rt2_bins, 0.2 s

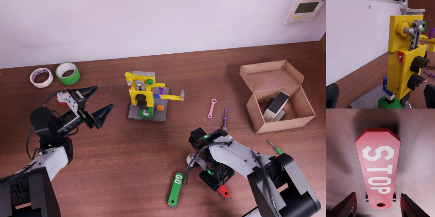R 155 -188 31, -27 -19 -94, 56 -83 1, 44. L 416 169 241, 58 -82 2, -82 -58 1, 84. Camera -1 1 919, 47 -3 -88, -9 -100 -2

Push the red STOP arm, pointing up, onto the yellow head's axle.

0 126 127 126 128 129 129 134 128 128 128 128 128 128 26
